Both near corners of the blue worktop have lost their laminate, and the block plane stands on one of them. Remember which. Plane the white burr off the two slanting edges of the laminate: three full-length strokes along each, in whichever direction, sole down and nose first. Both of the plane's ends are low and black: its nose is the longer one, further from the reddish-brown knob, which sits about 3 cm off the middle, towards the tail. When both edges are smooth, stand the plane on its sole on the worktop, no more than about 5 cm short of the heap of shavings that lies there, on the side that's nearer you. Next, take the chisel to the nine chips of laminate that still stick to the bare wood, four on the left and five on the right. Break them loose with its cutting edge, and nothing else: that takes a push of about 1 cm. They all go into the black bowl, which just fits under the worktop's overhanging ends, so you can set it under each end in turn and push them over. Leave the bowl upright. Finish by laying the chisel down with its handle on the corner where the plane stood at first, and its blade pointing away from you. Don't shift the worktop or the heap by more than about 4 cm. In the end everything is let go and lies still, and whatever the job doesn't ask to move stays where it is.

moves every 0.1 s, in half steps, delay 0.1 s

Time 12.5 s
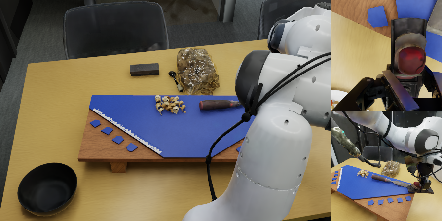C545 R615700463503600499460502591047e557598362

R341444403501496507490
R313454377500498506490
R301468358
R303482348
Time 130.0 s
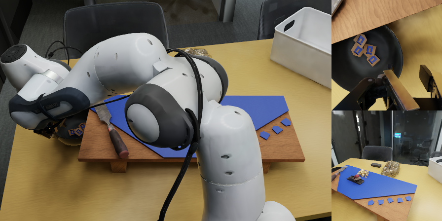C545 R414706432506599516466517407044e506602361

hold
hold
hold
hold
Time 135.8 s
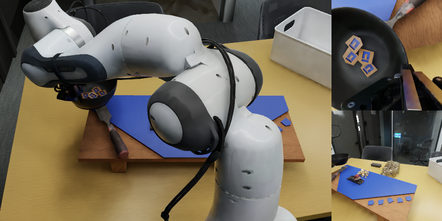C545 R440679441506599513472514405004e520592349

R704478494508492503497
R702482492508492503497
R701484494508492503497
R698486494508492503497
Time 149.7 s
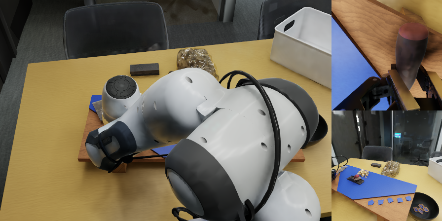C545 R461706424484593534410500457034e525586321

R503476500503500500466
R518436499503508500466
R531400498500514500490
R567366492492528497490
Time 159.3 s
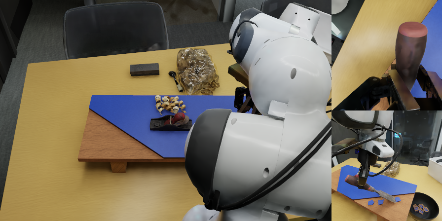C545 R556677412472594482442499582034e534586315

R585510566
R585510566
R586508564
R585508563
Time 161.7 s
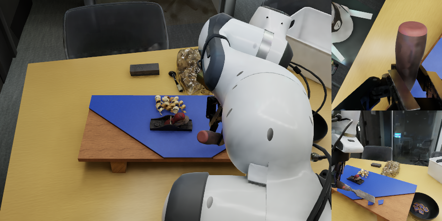C545 R533672395471593478441501581034e526590295

R496502498
hold
hold
hold
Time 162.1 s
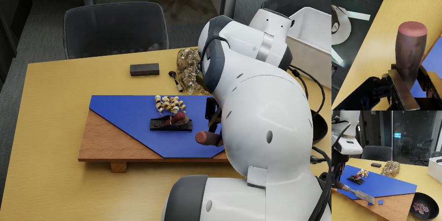C545 R532673395470593479443500582034e526591294

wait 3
R501512501
R504524502
R506532503
R506536503
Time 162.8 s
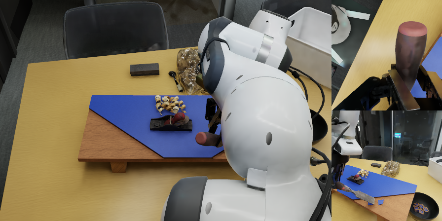C545 R533674395471593480443500582034e526591294

R512528510
R521522519
R532514528
R544510532
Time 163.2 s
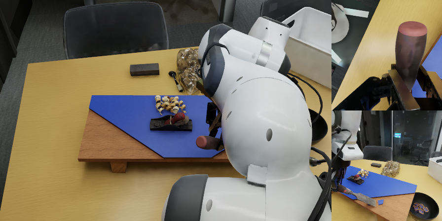C545 R533678395471594481444500583034e526590295

R567506544497494503490
R586504556497494503490
R604504566497494500490
R611506571496492498490
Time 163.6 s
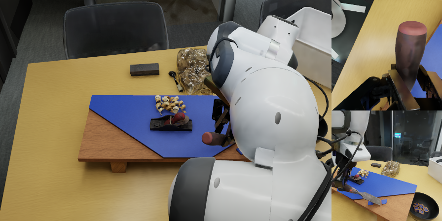C545 R539678400469593482445498584034e528589300

R610504572494492500490
R609504571494492500490
R609504571494492500490
R610504569494490500490
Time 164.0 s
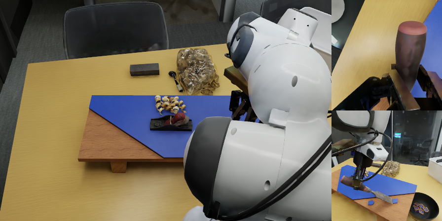C545 R552678409469593483446497584034e533586312

R610504569494490497490
R610504569494490497490
R609504568493490498490
R607502566494492500490
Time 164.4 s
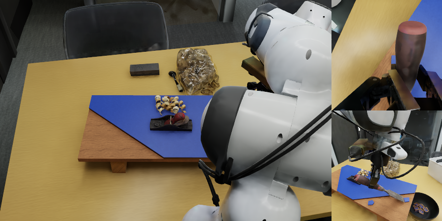C545 R565679419469594483446498584034e539585324

R589472550494492500490
R569442531493490501490
R502434484490490504490
R443438446489490505490
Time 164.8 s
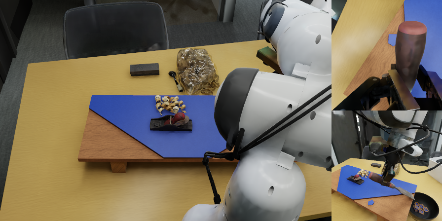C545 R574676426469593483446497584034e544586332

R397458413490492504490
R370474395493494501490
R354488382
R353494372
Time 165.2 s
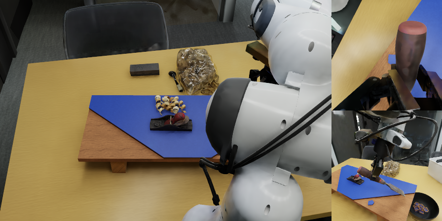C545 R561670419467592478443499582034e539585325

R356498369
R359500369
R362504372
R363510374e457552345
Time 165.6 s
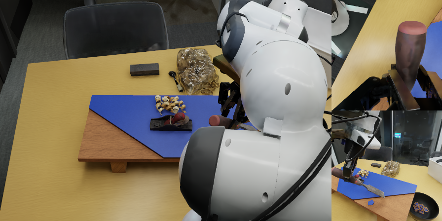C545 R539669404467592477442499582034e531587306

R396520397e472546378
R428526422
R466522452
R489516477
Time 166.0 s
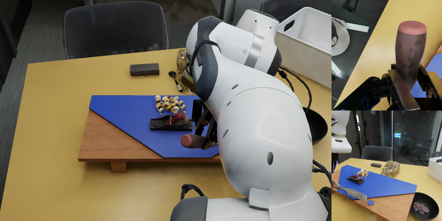C545 R522671390468592477442500581034e526593289

R499508493
R501504501
R501502504
hold
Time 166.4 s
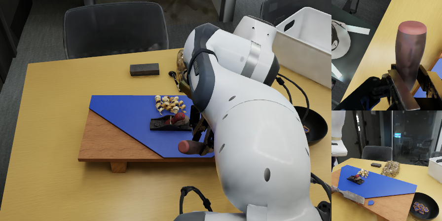C545 R521673388468592478442500582034e526594286

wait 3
R504512502499500501490
R504524502497500503490
R506532503
R506534503
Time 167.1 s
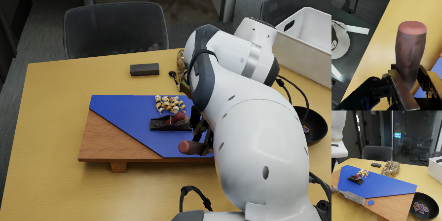C545 R522674388468592478443500582034e526594286

R512526510
R519518515
R532510522
R542508526500494503490
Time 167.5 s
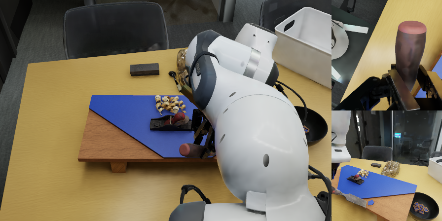C545 R523678389467592478445501583034e526593289

R561504538500494503490
R579502551499492501490
R595502559499492501490
R599500563497492500490
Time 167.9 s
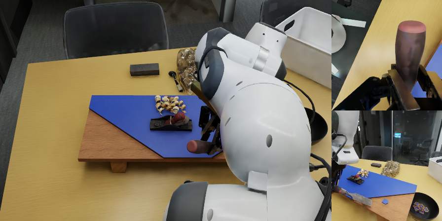C545 R529679394466592479446499584034e527591294

R600500565497490500490
R597500565496490498490
R597498565496490498490
R597498565496490498490
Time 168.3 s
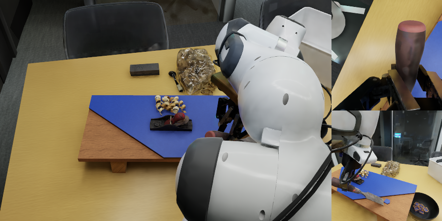C545 R541679402465591480446498584034e531587306

R599498563496490498490
R600498562497490500490
R600498562496490498490
R600498562496490498490
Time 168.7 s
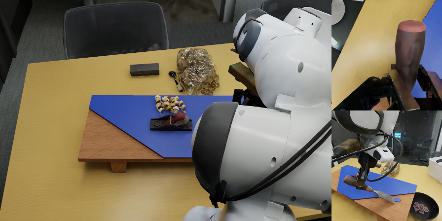C545 R553679411465591480446498584034e536585317

R600498559496490498490
R599498558496490498490
R599498555496490498490
R599496555494490500490
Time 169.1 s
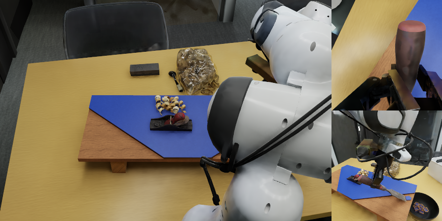C545 R566680421465592481447497584034e542586329

R578466539493490498490
R559434524492488500490
R537436509493488498490
R524450499493490498490
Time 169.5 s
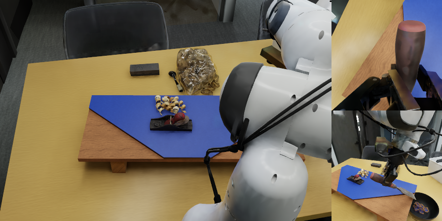C545 R575677428465592481446497584034e546587337

R516472490494490497490
R514488486493490498490
R515494483493492498490
R515494483493492498490
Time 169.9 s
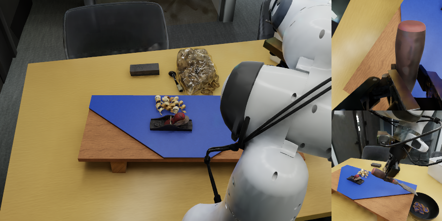C545 R576673429465592480445497584034e547587338

R512494489494492497490
R509494495496494498490
R503496500
hold
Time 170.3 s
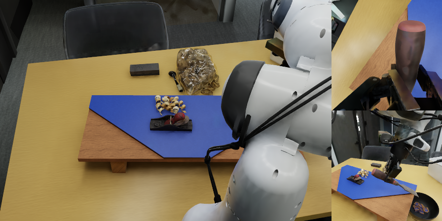C545 R578672427466591477443500582034e547587339

hold
hold
hold
hold
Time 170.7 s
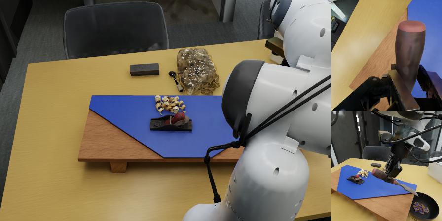C545 R578672427467591476442500582034e548588339

hold
R506500497503494497490
R511500497506490494490
R523516495514468486490
R530530496523448478490
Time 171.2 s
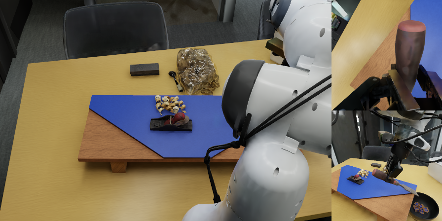C545 R579672427469592475439501579034e547588339

R531550498536428471490
R524564494545416469490
R514570486553408472490
R510572479556404474490
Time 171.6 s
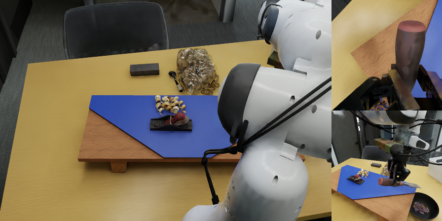C545 R586679430488598482416499554034e545587335

R509578472557406482490
R511584471557410487490
R511590471547430491490
R505594476538448497490
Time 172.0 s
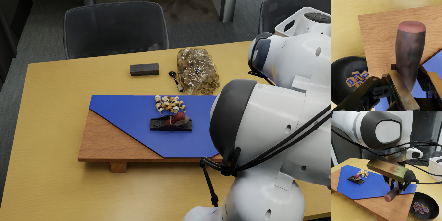C545 R590691429499600504400499508034e542585325

R493580484527470499490
R487564493520486500490
R487542501514494500490
R489528505511498500490
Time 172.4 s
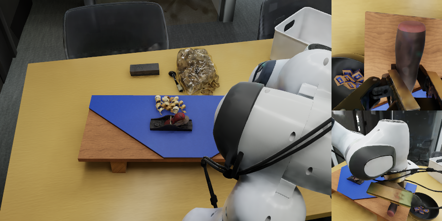C545 R591703426498599514400500490034e543585323

R493516507510500502490
R494510506510502502490
R494508503510502502490
R494508503508502500490
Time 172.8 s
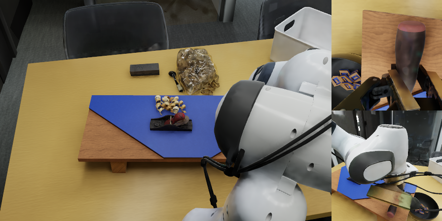C545 R590704426498599514401500490034e543585324

R494508503508502500490
R494508503508502500490
R494506503508502500490
R496502501
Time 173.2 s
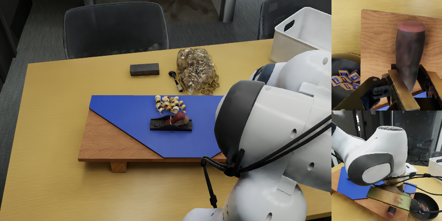C545 R590705426498599516401500490034e543585324

hold
R497494500
R499494499
R499494499
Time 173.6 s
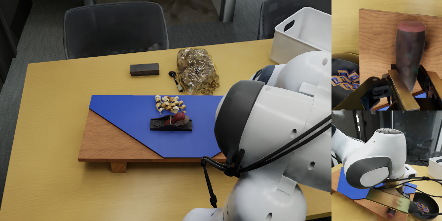C545 R590706427498598518400500491034e543585323

R499494499
R499494499
R499496499
hold
hold
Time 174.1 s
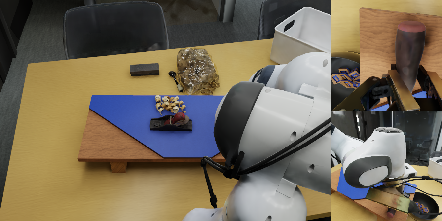C545 R590705427498598519400500491034e543585323

R499502499499500501530
R499500499499500501529
R500500500499500501530
R499502499497500500522
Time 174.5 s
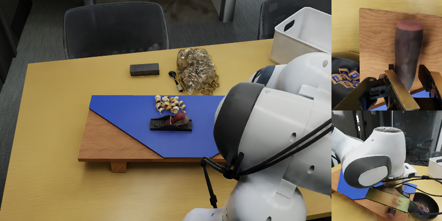C545 R590705427498598519400500491046e542585322

R500490497497500500514
R500478497
R500438497
R502402496
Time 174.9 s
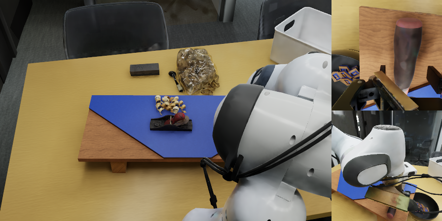C545 R589703427498598520400500490064e542585321

R504376496
R507364493
R512388489494504497500
R514416489493506496500
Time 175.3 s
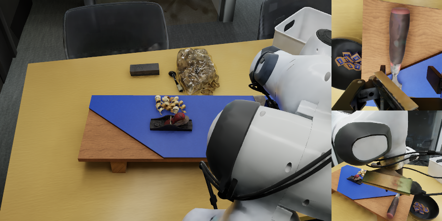C545 R588686428496598521401499488064e539585313

R516456490493506496500
R517486492492506497500
R517502492490506496500
R519508493490506496500
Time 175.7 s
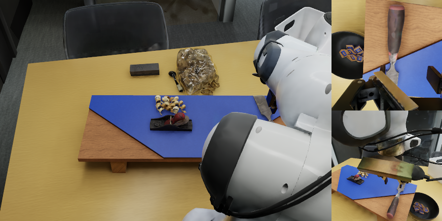C545 R587677427496597522401498488064e537586309

R519508493490506496500
R520506495490508496500
R517506498493506496500
R513504502494504497500
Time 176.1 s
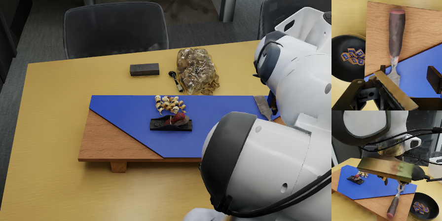C545 R589677426498598519401499490064e537586309

R507504504
R503502503
hold
hold
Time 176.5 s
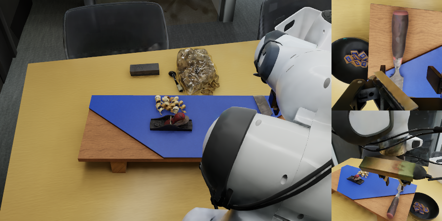C545 R590678427498598517400500491064e538586311

hold
hold
hold
hold
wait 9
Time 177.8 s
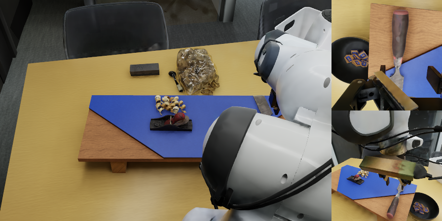C545 R590678427498598518400500491064e538586311

done
